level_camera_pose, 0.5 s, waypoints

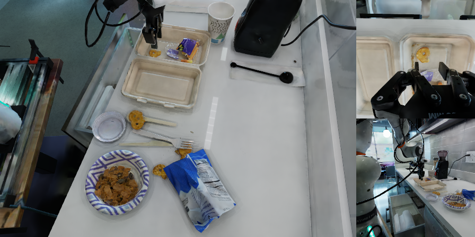R -74 478 533, 1 100 1, 22 -1 97, 43. Camera 539, -1 89 45, 100 1 0
R481619383501600501522499597043

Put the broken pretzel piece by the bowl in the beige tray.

R483609346500600500512500599054
